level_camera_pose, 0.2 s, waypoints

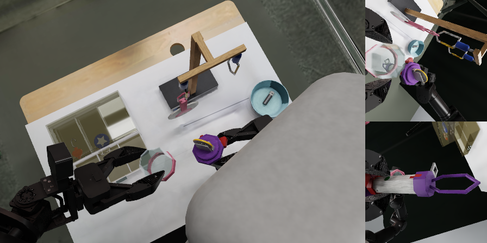R 77 771 59, -92 -14 -36, 39 -38 -84, 30. L -61 708 39, 82 43 38, 56 -47 -68, 63. Camera 1023, 0 98 18, 100 0 0
R519693265408486464539462416030 L485677260582543538556453432063

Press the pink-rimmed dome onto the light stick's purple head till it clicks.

R519693265408486464539462416000 L490670264584542534552457426021
